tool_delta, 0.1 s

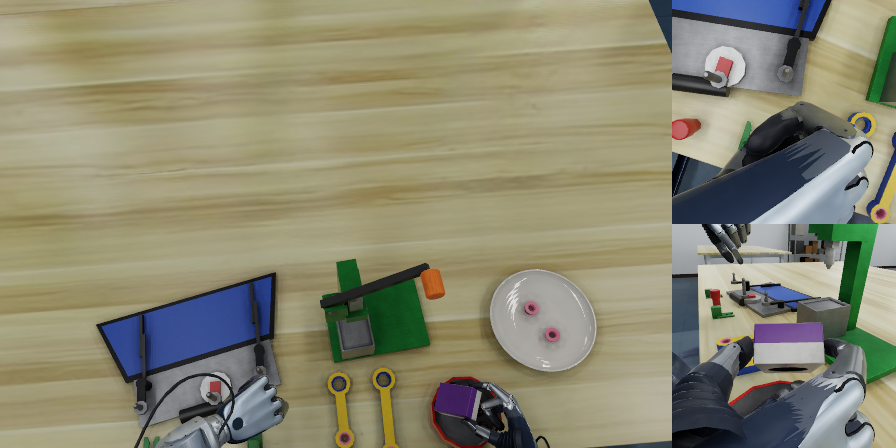R 194 923 115, -95 5 31, 31 -2 95, 46, tips 15 67 138, 16 126 135, -1 78 86, -15 79 84, -29 84 78. L -134 894 114, -6 96 28, 91 -6 42, 28, tips -6 78 133, -8 120 132, 4 82 83, 18 84 81, 32 88 73. Camera 1030, -2 90 43, 100 2 0

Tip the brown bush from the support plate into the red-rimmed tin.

R496497494496505503454t500500500i500500500 L500500500500500500504t500500500i500500500
